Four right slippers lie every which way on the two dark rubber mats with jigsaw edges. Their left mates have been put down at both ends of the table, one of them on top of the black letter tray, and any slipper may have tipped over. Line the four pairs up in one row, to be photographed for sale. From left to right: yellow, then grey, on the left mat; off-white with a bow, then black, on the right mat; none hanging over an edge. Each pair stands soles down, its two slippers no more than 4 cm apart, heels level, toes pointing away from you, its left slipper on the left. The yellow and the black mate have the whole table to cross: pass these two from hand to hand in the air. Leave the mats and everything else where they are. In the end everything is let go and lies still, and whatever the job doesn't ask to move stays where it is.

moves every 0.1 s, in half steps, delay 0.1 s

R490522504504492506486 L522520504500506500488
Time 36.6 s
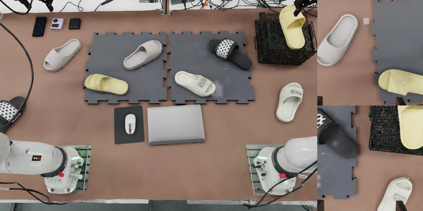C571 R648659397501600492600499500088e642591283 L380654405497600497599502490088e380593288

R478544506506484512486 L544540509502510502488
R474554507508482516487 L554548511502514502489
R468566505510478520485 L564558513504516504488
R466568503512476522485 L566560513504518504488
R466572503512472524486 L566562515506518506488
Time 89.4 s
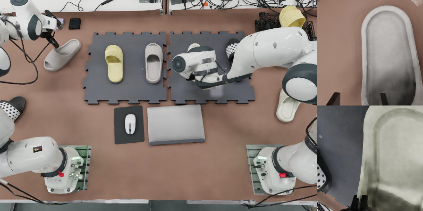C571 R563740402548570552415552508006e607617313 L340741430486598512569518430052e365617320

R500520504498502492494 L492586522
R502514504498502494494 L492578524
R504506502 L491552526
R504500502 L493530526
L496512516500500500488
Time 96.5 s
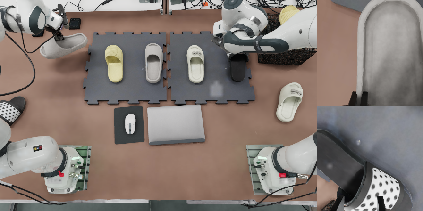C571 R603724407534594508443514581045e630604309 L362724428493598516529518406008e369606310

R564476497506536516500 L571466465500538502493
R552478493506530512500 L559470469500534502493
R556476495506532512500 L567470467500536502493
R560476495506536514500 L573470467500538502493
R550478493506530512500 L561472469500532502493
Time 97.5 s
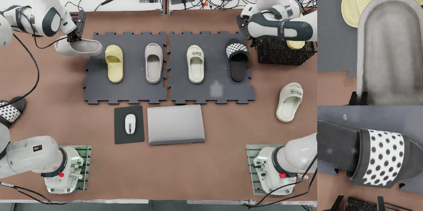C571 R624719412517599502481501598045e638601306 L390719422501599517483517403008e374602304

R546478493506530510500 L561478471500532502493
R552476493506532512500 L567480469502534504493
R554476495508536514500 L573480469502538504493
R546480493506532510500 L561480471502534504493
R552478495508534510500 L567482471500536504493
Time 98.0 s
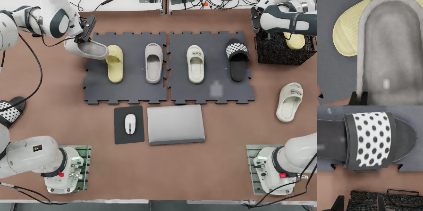C571 R634716415509600503503497600045e642600304 L404718419505598517461517410008e376601303

R554478495508536512500 L573482471500538504493
R544480493506532510500 L563484473500532504493
R550478493506534510500 L571486471500534504493
R552476495508538512500 L577488472500538504493
R542478495506532510500 L565490475498534504493
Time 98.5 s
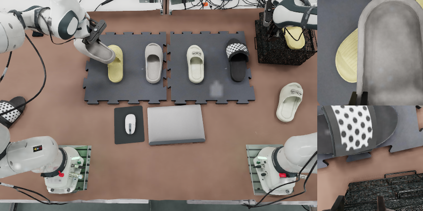C571 R644714417502600506526494596045e645600303 L418717415508598516441518421008e378601303

R548478495508534510500 L571494475498536502493
R550478495508536512500 L577498476498540502493
R542480495506532510500 L564500479496534502493
R548478493506534510500 L574506478496536502493
R550476497508536510500 L580508480496538504493
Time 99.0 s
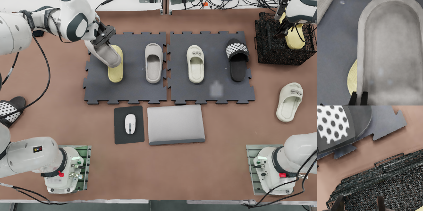C571 R654711419496599511547492588045e647599302 L431716411511598515424518438008e380601303

R540478497508532510500 L570508485496534504493
R544478497508534510500 L576510490496536504493
R548476497508536512500 L578510492496540504493
R538478495506532510500 L566510497498534506493
R544478495506534510500 L570514497498538506493
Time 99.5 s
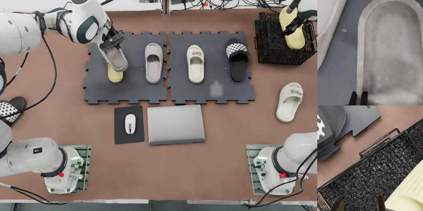C571 R664709421492598518566492575045e650599301 L446718407515598511412518457008e382603306

R546476497508536510500 L576518496498542506493
R538478499508532508500 L564516497498536506493
R542478499508534510500 L568522497498538506493
R546476499508536510500 L572528497500540506493
R538478497506532510500 L560524501500534506493
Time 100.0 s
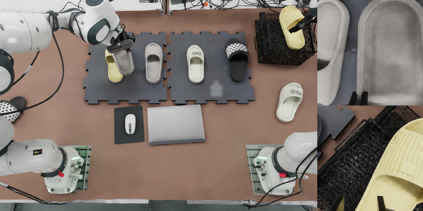C571 R674706423490596525581493558045e652599300 L459722404517598507404518479008e384607311

R546478499508536510500 L560538501500538506493
R552476503510540512500 L558550501500542506493
R560474507512544512500 L542568505498534506493
R558476507510544512500 L528578509498522506493
R544482505508534510500 L512568512498512506493
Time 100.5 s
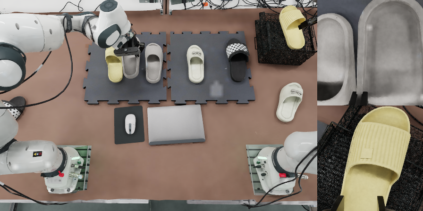C571 R686703426491594534594497534045e654599299 L470731401517598503402517501008e387613318

R538486507508532510500 L504560518502506504493
R532490511508530510500 L502546520504504504493
R532494513506528508500 L502538520506502504493
R526498511504522506500 L504528518504502504493
R518506512504518506500 L506516518504502504493
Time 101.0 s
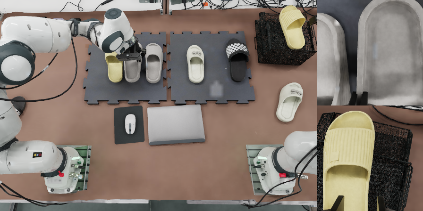C571 R694700427493591540599501514045e655599299 L470742401517598500402517504008e388619323

R510514516504514506500 L506506518506502504493
R508518516502512504500 L504500518506502504493
R506522516502512504500 L502500518506502504493
R506520518502510504500 L502500516506502506493
R506518518502510504500 L502500516506502506493
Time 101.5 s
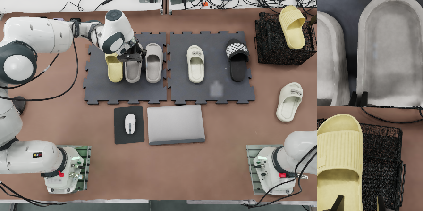C571 R697702428495590543600504505045e656599300 L470744401517598501402517505008e388621324

R502512516502506502500 L504500512
R500508514 L504500508
R498504512
R496502512
R496500512 L496502498
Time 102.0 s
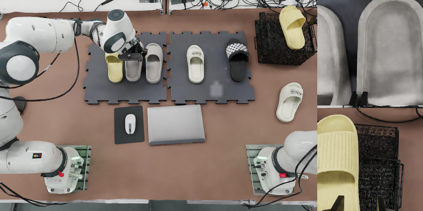C571 R698704429496590544600504501045e656600301 L471743403516599503401516507008e389621325

R496502512 L494500496
R496502510 L496498496
R494502508 L498498498
R494502506
R496500502
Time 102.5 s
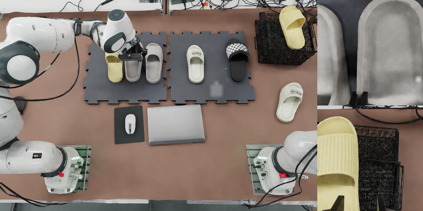C571 R698704430496590544600504501045e656601302 L471744403515599503401515506008e389622325

hold
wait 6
R496502502 L500506500500498500493
R492504508498500502500 L500516502
R490520516 L500522502
R490538524 L500528502500498500493
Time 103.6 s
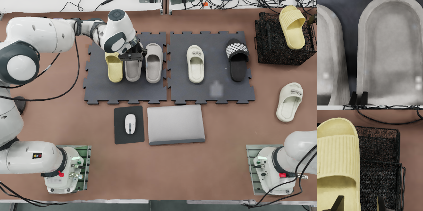C571 R697704431495590544600505501045e656601303 L471744403515599503401515505008e389622325

R491556530 L500528502
R495562534 L502526504
R499554536 L504520506
R499546534 L506514510
R499536532 L506510510
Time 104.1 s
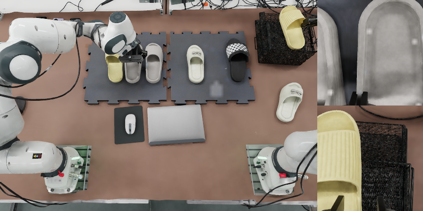C571 R696713434494591542600506501045e658605308 L470747402513599502401513505008e390623326

R497526528 L506508512
R498516522 L506508510
R496504520504500500492 L506508510
R494496520504500500492 L506508508
R492490520504500500492 L504508506
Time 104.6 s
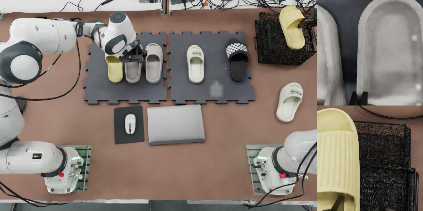C571 R696717437494590542600506501041e658608311 L470748403514599502401514504008e390623326

R490490520 L502504504
R490492514 L502502502500500500527
R492494508 L500498502500500500527
R496496504 L500500500500500500527
L500500500500500500515
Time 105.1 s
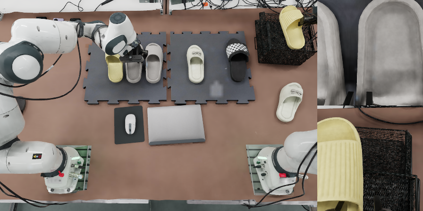C571 R695715439494590544600506501037e658608312 L471748404515599503401515504025e390624326

hold
hold
hold
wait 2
R498500500500500500463
R500500500500500498463
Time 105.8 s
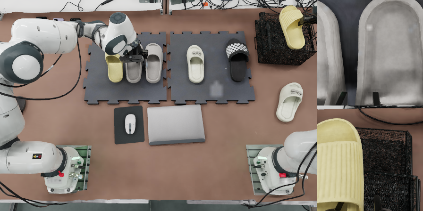C571 R694715439494590544600506501036e658608312 L471748404515599503401515504035e390624326

R500500500500500498465
R502500500500500498483
hold
R504502498
R504502498
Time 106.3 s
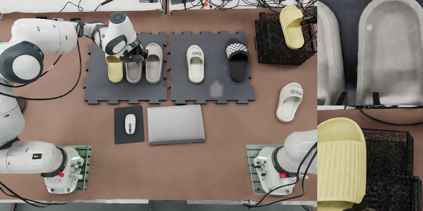C571 R694715439494590544600506501002e658608312 L471748404515599503401515504035e390624326

R504502498
R504502498
R504502498
hold
hold
L496478498
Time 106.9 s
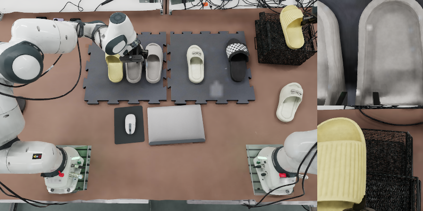C571 R694715440494590544600506501001e658608312 L471748404515599503401515504035e390624326

L492456496
L488426496502500504500
L484400492504502506500
L497394474512508516511
L513398456520512524511
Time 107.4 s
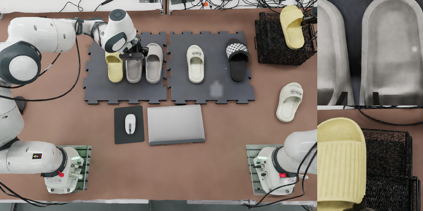C571 R694715439495590544600506501001e658608312 L472742405514599506401514506035e391621324

R500490498 L531418439525516533521
R500482498 L546436425529518537511
R500480498 L529458439523512530510
R500456498 L523464446521512528512
R498438498 L511470460521510526511
